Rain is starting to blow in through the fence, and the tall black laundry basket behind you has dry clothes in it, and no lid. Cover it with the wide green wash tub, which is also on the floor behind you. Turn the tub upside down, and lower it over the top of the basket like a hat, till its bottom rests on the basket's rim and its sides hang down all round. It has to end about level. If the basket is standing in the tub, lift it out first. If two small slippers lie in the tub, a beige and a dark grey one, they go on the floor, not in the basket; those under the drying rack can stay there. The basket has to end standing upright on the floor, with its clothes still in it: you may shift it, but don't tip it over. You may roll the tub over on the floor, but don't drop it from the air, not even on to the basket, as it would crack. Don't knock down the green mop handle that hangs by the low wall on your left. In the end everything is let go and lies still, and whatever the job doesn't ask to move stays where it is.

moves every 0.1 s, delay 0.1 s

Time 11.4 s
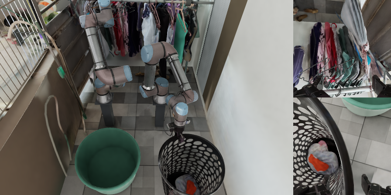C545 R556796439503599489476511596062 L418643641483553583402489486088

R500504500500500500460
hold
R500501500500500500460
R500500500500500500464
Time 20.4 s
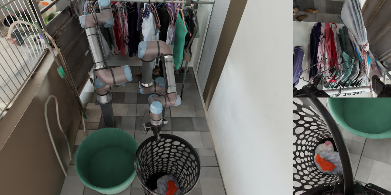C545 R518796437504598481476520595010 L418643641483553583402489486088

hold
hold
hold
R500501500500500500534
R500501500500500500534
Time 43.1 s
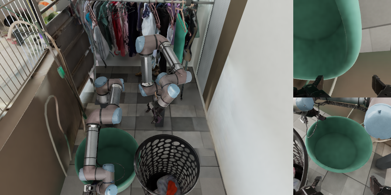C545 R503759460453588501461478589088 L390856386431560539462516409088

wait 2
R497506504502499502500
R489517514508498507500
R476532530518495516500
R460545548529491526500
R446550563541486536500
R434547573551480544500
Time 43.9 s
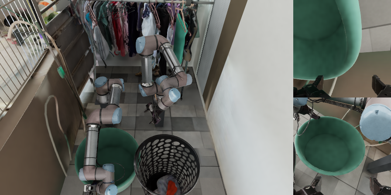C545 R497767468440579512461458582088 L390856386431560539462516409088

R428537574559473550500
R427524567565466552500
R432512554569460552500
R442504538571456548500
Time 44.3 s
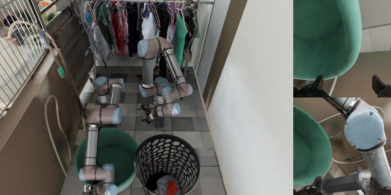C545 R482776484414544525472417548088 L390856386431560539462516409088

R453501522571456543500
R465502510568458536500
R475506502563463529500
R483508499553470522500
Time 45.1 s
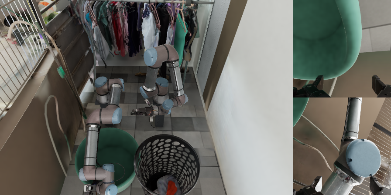C545 R466778491403487480521413455088 L390856386431560539462516409088

R499501500504498501500
hold
hold
hold
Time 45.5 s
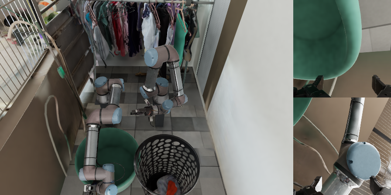C545 R466779491404487476524416451088 L390856386431560539462516409088

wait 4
R499501498501500500500
R497505492504498501500
R492511483509497500500
R486522473515496499500
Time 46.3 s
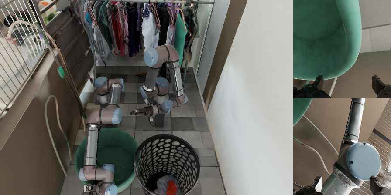C545 R466779490404487475524417450088 L390856386431560539462516409088

R479537466521495497500
R471556464527496493500
R462577469532498487500
R455599481535501481500
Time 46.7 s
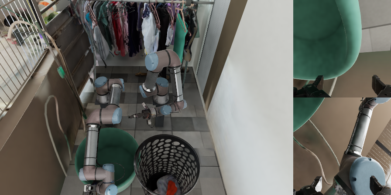C545 R461786483405493470525425438088 L390856386431560539462516409088

R450617499538507475500
R460597507529508479500
R460604526529513475500
R464608543529517473500
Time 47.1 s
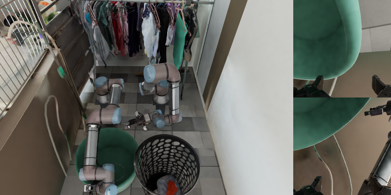C545 R451810480405517473512443419088 L390856386431560539462516409088

R467613560530522470500
R475589552523519476500
R481584561522522477500
R488574563519522479500
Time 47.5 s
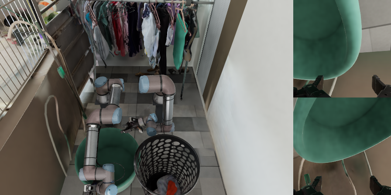C545 R443835490409542494489463408088 L390856386431560539462516409088

R492566561517522481500
R496552552514518485500
R498535536509513490500
R500520522506508494500
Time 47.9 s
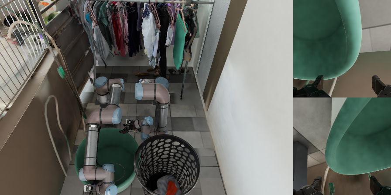C545 R441852505419556518467481408088 L390856386431560539462516409088

R500511512503504497500
R500506506502502498500
R500503504
R499502502
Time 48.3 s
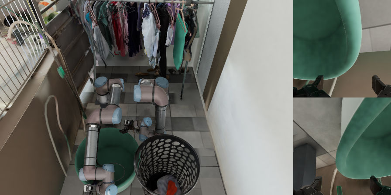C545 R441854508421558521464484408088 L390856386431560539462516409088

R499501502
R499501501
hold
hold
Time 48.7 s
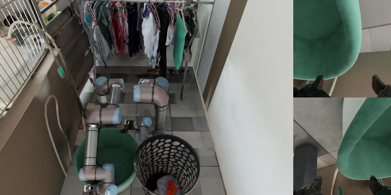C545 R440855509422558522463485408088 L390856386431560539462516409088

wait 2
R500506499 L501506499
R500511499 L502511499
R499516499 L502516499500499500500
R499518500 L503518499
R499518500 L502518498
R498518500 L502517498
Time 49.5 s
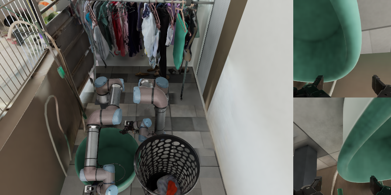C545 R440858508422558522463485408088 L391859386431560539462516409088

R499515500 L502515498
R499514500500499500469 L501514498500499500470
R499512500500499500469 L501513499500499500470
R499511500500499500469 L500512499500499500470
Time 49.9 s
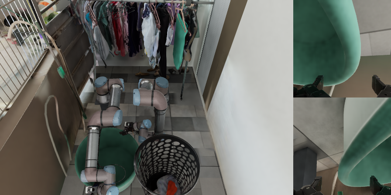C545 R440862508422558522463485408088 L391863386430560539463516409088

R499511500 L500511499
R500510500500500501478 L500510499500499500476
R500509500500500501495 L500510500500500500492
R500508500 L500509500
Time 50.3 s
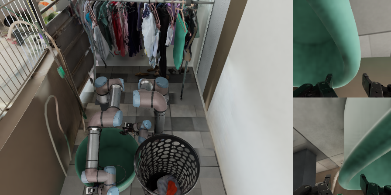C545 R440864509421558521464485408057 L391865386430561538463516408058

R500507500 L500508500
R500507499 L500507500
R500506499 L500507500
R500505499 L500506500
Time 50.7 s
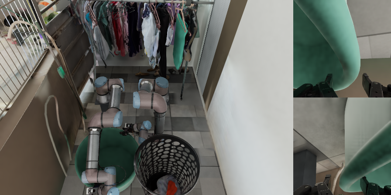C545 R440866509421557522464485408057 L391867386430561538463516408058

R501505499 L500506500
R501504500 L500505500
R501504500 L500505500
R500504499 L500505500
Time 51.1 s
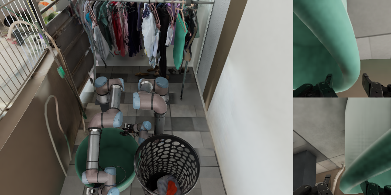C545 R440868509421557522464485408057 L391868386430560538463516408058

R500504499 L500505500
R500504499 L500505500
R500504499 L500505499
R500504500 L500505499
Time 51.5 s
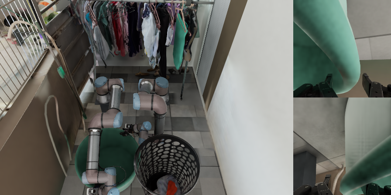C545 R440869509421557522464485408057 L391869386430560538463516408058

R500504500 L500505499
R500504500 L500504500
R500503500500500500460 L500503500500500500460
R500502500500500500460 L500502500500500500460
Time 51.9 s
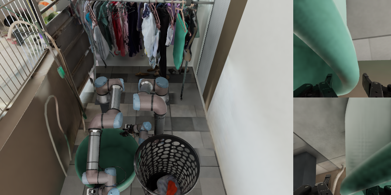C545 R440870509421557522464485408057 L391870386430560538463516408058

R500501500500500500460 L500502500500500500460
hold
R500500500500500500460 L500501500500500500460
R500500500500500500469 L500501500500500500465
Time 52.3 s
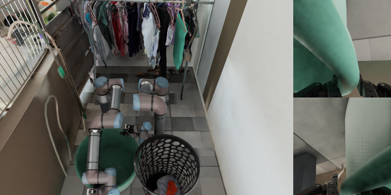C545 R440870509421557521464485408024 L391871386430560538463516408028

R500500500500500500483 L500500500500500500480
R500500500500500500483 L500500500500500500483
R500500500500500500488 L500500500500500500486
R500499500500500500492 L500500500500500500494
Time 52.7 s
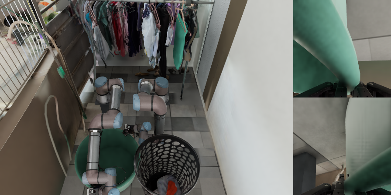C545 R440870509421557521464485408008 L391871386430560538463516408007

R500499500500500500492 L500500500500500500494
R500499500500500500492 L500500500500500500493
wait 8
R500497500 L500494501
R500493501499500500493 L501488501499499500493
R499490502 L501482502
R499487502498499500493 L501476501498499500494
R498486502497499500493 L502473501
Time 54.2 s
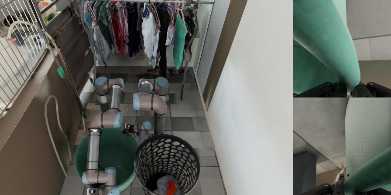C545 R440868509421558521464485408008 L391869386430561538464516408007

R498486502497499500493 L502473501498499500494
R498485502497499500493 L502472501
R498486502 L502474501497499500494
R498487502497499500493 L502474501497499500494
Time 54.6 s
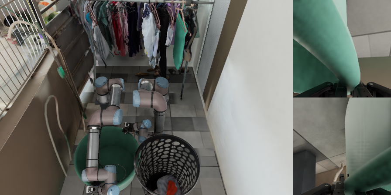C545 R440865510421558520465483408008 L392864386430561537464514408007

R498488502497499501493 L502474502497499500494
R498489502497499501493 L502474502497499501494
R498490502497499501493 L502473502497499501494
R497490502497499501493 L502473502497499501494
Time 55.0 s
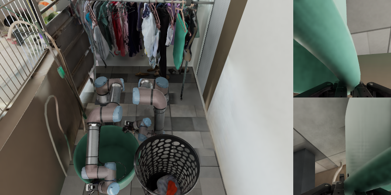C545 R439862510421558518465481408008 L392858387430562535465512407007

R497490502496499501493 L502473502496499501494
R497490503496499500493 L502472502496499500494
R497490503496499500493 L502473502496499500494
R497490503496499500493 L502473503497499500494
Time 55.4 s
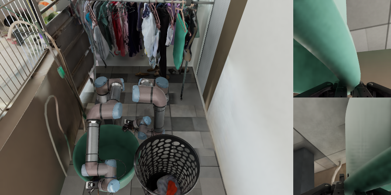C545 R438859511420558515466478409008 L392851388429562532466509407007

R498490502496499500493 L503473503497499500494
R498491502496499501493 L503473503497499500494
R498491502496500501493 L503473503496499500494
R497491502496499501493 L502473503496499501494
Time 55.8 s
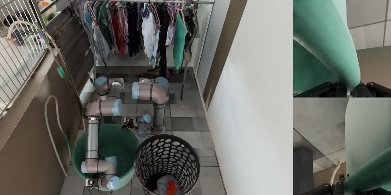C545 R438857512420559513467475409007 L393846388429563530466507406007

R497491502497499501493 L502473503496499501494
R497491503497499501493 L503473503496499501494
R497492502497499500493 L502475503497499500494
R497492502496499500493 L502475503496499500494
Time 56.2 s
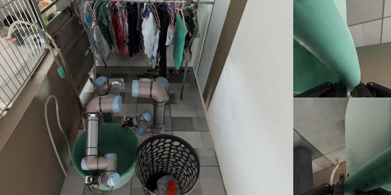C545 R438855513420559511468473409007 L393840389428564528467504406007

R497492502496499500493 L502474503496499500494
R497492502496499500493 L503474504496499500494
R497492502496499500493 L503473504496499500494
R497492502496499501493 L503473504496499500494
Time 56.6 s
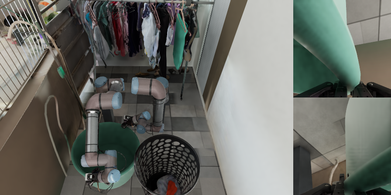C545 R437853513420559509468470410007 L394835390428564526468501405007

R498492502496499501493 L503473504496499500494
R498492502496499501493 L503473504496499500494
R498492502496500501493 L502474504496499500494
R497492502496500500493 L502474504496499501494
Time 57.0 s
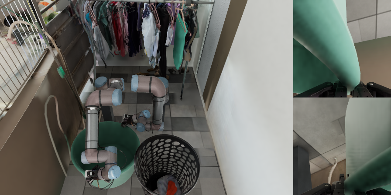C545 R436851514419559506469468411007 L394829391428565523468498405007

R497492501496500500493 L502474504496499501494
R497492501496499500493 L502474504496499501494
R497493501496499500493 L503473504496499500494
R497493501496499500493 L502473505496499500494
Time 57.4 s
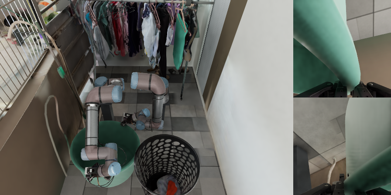C545 R436849515419559504470465411008 L395824392427565520469495405007

R497493501496499500493 L502473505496499500494
R497493501496499500493 L502473505496499500494
R498493501496499501493 L503475505497499500494
R498493501496499501493 L503475505497499500494
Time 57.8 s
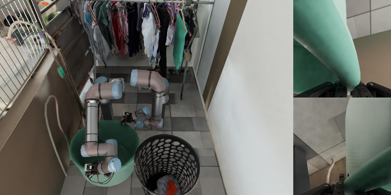C545 R435847515419559502470462412008 L395818393427566518470492405007

R498493501496499501493 L503474505496499500494
R497493501495499500493 L502474505496499500494
R497493501495499500493 L502473505496499500494
R497493500495499500493 L502473505496499500494
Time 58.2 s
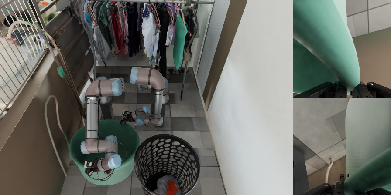C545 R435845516419559499471459413008 L396812394427566516470490405007

R497493500496499500493 L502473505496499501494
R498493500496499500493 L502473505496499501494
R498493500496500500493 L502475505496499501494
R498494500496500500493 L502476505496499500493
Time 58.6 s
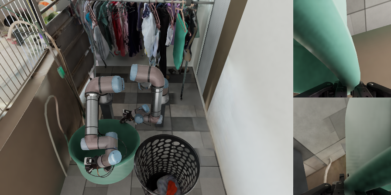C545 R434843516419558496472456415008 L396806395426567513471486405007

R498494500496500500493 L502475505496499500494
R498493500496499500493 L502475505496499500494
R497493500496499501493 L502474506496499500494
R497493500496499501493 L502474506495499500494
